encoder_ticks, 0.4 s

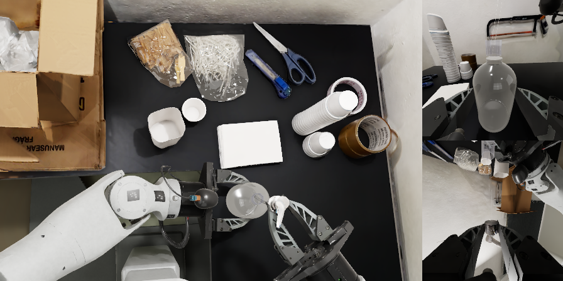R joints -157 -95 122 -115 -151 35 -70, 143 -199 281, 83 55 -6, -55 83 -1, 26. L joints 87 -79 -30 -63 -1 -24 -34, 154 -207 76, -6 -97 -24, -100 6 0, 68. Camera 145 -2 921, 16 -15 -98, -5 -99 14
264,962,3435,740,326,2450,1254,26,3040,1150,1706,1328,2039,1779,1658,68

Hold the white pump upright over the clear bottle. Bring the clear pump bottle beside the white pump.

293,990,3412,789,311,2475,1277,0,3039,1150,1706,1329,2040,1780,1658,29
